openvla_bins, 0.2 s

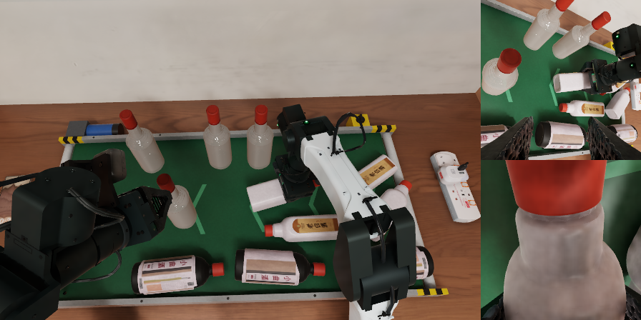R 117 74 799, -9 50 86, 25 85 -47, 58. L -132 64 497, 37 -26 89, 84 -31 -44, 43. Camera 843, -2 -48 -88

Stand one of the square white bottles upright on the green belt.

132 119 125 146 136 107 46 128 128 128 128 128 128 118
